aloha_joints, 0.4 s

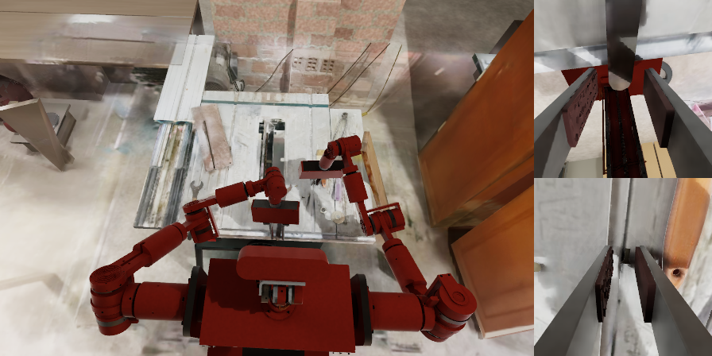R joints 160 -100 -105 -43 12 105 14, 521 -155 14, 12 5 -99, 9 -99 -4, 16. L joints -139 -115 159 -62 -60 100 -73, 287 -9 13, -35 -9 -93, -7 -99 13, 35. Camera -89 27 1156, 48 1 -88, 4 -100 1
[-2.424, -2.000, 2.767, -1.078, -1.042, 1.749, -1.266, 0.37, 2.798, -1.750, -1.827, -0.748, 0.205, 1.838, 0.246, 0.17]

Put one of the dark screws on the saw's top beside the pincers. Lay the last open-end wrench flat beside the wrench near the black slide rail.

[-2.419, -2.000, 2.767, -1.075, -1.039, 1.745, -1.265, 0.01, 2.798, -1.750, -1.827, -0.749, 0.205, 1.837, 0.246, 0.00]
